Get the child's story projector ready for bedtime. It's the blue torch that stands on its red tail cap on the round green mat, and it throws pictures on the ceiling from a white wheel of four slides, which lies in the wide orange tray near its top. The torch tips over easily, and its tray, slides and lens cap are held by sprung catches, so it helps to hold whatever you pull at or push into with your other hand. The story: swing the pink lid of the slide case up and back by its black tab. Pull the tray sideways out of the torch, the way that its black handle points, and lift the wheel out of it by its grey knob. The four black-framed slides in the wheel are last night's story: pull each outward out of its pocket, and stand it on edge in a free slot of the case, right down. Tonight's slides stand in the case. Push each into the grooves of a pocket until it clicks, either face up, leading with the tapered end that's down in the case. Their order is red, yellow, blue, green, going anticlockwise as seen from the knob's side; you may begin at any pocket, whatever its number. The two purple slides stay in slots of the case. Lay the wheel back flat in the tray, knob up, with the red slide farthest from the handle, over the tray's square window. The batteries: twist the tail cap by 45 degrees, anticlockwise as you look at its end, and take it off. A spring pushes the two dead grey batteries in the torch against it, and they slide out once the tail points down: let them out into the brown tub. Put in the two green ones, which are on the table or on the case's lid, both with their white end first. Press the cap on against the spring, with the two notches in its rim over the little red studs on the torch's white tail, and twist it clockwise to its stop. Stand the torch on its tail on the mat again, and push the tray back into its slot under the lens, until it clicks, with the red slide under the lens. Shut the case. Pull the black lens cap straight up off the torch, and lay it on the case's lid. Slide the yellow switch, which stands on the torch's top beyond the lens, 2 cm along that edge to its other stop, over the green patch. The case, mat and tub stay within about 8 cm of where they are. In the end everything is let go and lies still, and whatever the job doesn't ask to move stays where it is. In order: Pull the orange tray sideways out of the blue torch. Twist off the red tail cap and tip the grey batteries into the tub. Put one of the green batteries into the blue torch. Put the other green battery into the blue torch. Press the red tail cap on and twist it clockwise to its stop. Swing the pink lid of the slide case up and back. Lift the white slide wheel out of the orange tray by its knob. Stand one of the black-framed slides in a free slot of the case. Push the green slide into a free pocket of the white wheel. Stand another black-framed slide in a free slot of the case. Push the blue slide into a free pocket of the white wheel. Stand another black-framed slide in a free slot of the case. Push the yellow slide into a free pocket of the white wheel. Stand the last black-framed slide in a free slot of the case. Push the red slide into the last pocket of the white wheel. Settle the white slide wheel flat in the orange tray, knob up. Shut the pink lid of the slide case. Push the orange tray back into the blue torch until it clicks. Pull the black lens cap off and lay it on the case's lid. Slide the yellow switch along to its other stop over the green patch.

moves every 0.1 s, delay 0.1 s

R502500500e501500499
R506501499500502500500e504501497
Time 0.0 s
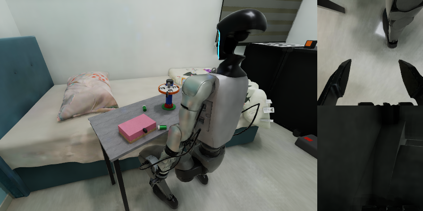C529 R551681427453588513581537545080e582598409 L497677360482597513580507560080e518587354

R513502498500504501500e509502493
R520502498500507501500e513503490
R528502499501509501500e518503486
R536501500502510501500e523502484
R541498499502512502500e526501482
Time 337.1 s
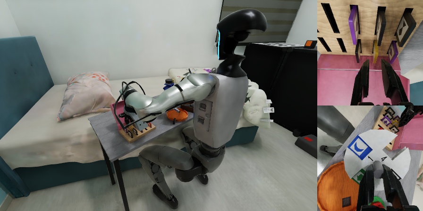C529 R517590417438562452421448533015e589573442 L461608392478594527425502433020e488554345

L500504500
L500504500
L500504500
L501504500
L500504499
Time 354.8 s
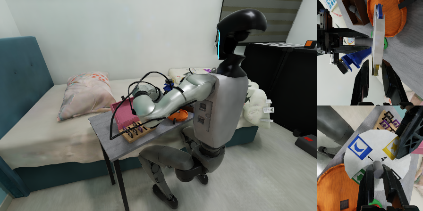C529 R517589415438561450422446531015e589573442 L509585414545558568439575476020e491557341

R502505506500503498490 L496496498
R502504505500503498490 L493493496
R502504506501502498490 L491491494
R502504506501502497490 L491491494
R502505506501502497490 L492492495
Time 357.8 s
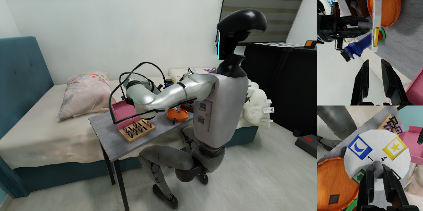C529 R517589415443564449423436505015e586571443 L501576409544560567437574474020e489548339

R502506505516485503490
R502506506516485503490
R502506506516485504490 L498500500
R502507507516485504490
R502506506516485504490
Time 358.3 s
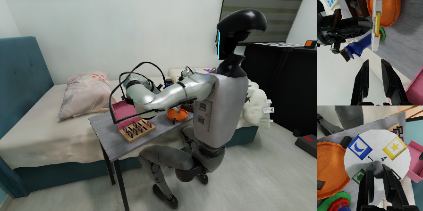C529 R517589415450570450433431471015e581568444 L501576409544560567438574474020e489547339

R502506506516486504490
R502506507516486504490
R502506507516486504490
R502506507516485504490
R502506507516486504490
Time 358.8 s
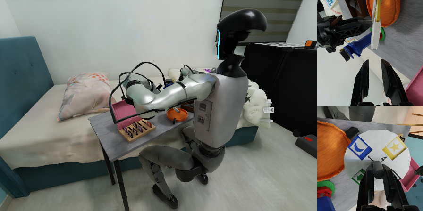C529 R517589415455576453452435441015e577566444 L501576409543561567438574474020e489547339

R501505507516486504490
R501505508516486504490
R500505508516486504490
R500505508516486504490
R500505508516486505490
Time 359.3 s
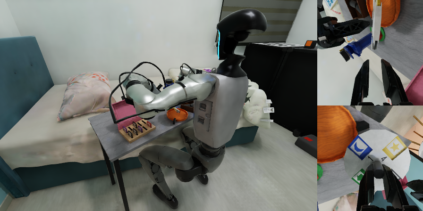C529 R518590415459582460476448418015e573563444 L501576409543561567438574474020e489547339

R501504507516486505490
R500503508511493503490
R499502508506499501490
R499502507503502500490
R499501506502503499490
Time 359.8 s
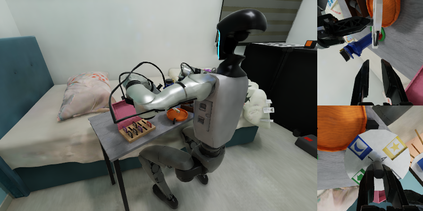C529 R518591416460585465492458409015e570562444 L501576409543561567438574474020e489547339

R499501506501503499490
R499501506501503499490
R499502506501504499490
R499502505500504499490
R499502506500504499490
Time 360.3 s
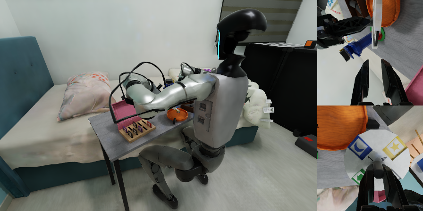C529 R518590416460585465492459409015e570562444 L501576409543561567438574474020e489547339

R499502506501504499490
R499502506501504499490
R499502506501504499490
R499502507501504499490
R499502507501504499490
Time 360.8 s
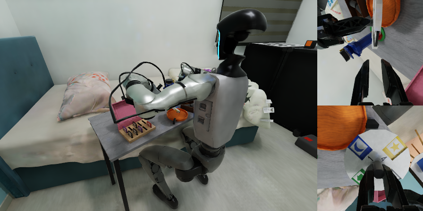C529 R518590416460585465492459409015e570562444 L501576409543561567438574474020e489547339

R499502505500503499490
R499502505
R499502505
R500502505
R500501504
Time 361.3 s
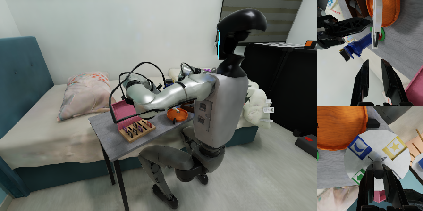C529 R518590416460585465491459409015e570562444 L501576409543561567438574474020e489548339

R500502504
R500502504
R499501504
R499501504
R499501505
R499501505 L504503500
R499501504 L507507500501499500500
R499501504 L508508500
R499501504 L508507501
R499501504 L506506501
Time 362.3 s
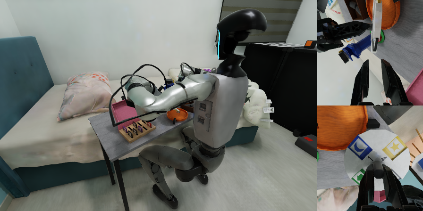C529 R518590416460585465491458410015e570562444 L503578409543560567439574473020e490549338

R499501504 L506507501501500500500
R499501504 L506507501
R500501504 L505507502
R500501503 L505507502
R500501502 L505507501501500500500
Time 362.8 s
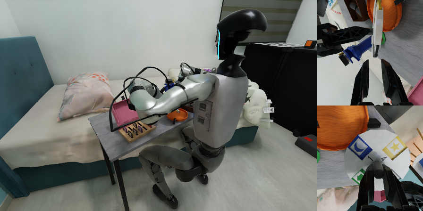C529 R518591417460585466490459410015e570562444 L505581409543559568439575473020e491552337

L505506501
L504505502
L504504503
L503504502
L503504501
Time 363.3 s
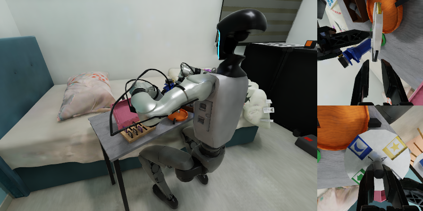C529 R517591417460585466490459409015e570562444 L506582410543558569439575474020e491554338

L503503502
L503503502
L504503502
L503503502
L503503503
